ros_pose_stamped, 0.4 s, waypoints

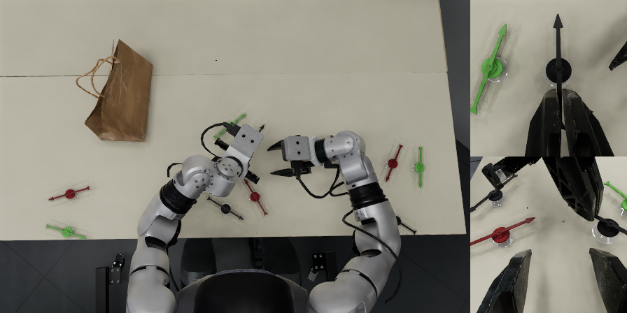R 282 -80 54, -7 81 -57, 100 8 -2, 47. L 310 -23 46, 48 -33 -81, -56 -83 0, 3. Camera 149 7 860, 18 0 -98, -2 -100 0
right_pose: {position: {x: 0.2818, y: -0.0803, z: 0.0543}, orientation: {x: -0.605, y: -0.649, z: -0.307, w: 0.344}}
right_gripper: {position: 0.0465}
left_pose: {position: {x: 0.3097, y: -0.0226, z: 0.0464}, orientation: {x: 0.909, y: -0.280, z: 0.294, w: 0.092}}
left_gripper: {position: 0.0029}

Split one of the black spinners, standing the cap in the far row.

right_pose: {position: {x: 0.2823, y: -0.0811, z: 0.0550}, orientation: {x: -0.606, y: -0.649, z: -0.309, w: 0.341}}
right_gripper: {position: 0.0459}
left_pose: {position: {x: 0.2890, y: -0.0036, z: 0.0637}, orientation: {x: 0.806, y: -0.507, z: 0.257, w: 0.165}}
left_gripper: {position: 0.0000}
